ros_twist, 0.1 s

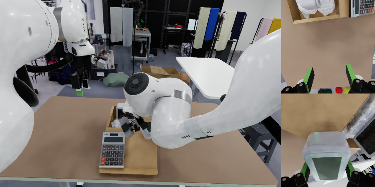R 427 -84 137, 49 -27 -83, 81 49 32, 74. L 503 242 253, 0 0 -100, -100 2 0, 72. Camera -104 6 588, 87 -2 -48, 0 -100 5

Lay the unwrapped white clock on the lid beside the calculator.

right_twist: {linear: {x: -0.118, y: 0.060, z: -0.042}, angular: {x: 0.12, y: -0.11, z: -0.48}}
right_gripper: {position: 0.034}
left_twist: {linear: {x: 0.000, y: 0.000, z: 0.000}, angular: {x: 0.00, y: 0.00, z: 0.00}}
left_gripper: {position: 0.072}
